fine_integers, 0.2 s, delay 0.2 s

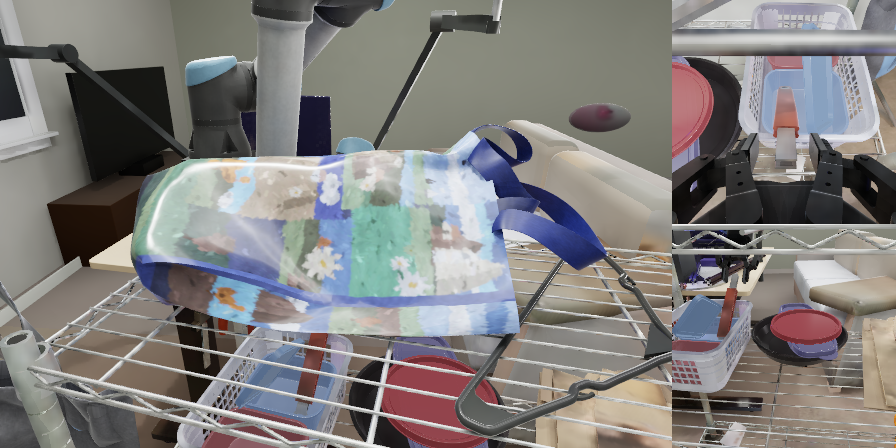R 349 -323 156, -6 -63 -77, -100 8 1, 46. Camera 486 -923 559, -19 90 -39, 98 20 0
34940,-32311,15596,17395,-18830,6173,4556

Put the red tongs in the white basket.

35346,-27747,19583,16748,-18180,6936,4582
